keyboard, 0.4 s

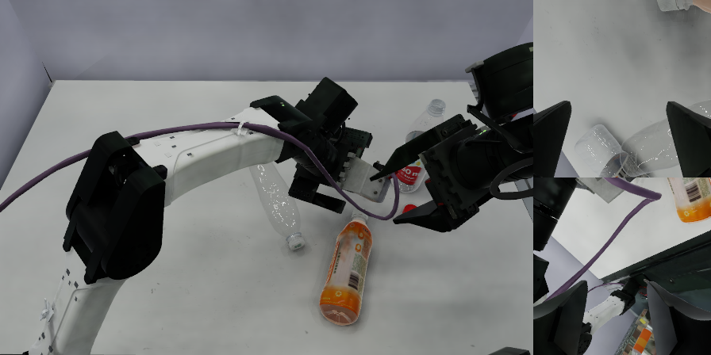R 163 423 313, -36 84 40, 47 53 -70, 56. L 111 603 498, 50 82 27, -39 49 -77, 91. Camera 709, 0 78 63, 100 0 0

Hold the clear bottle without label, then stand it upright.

R> a16 r12 w1 e3 j4 L> a38 r4 s3 e11 j12
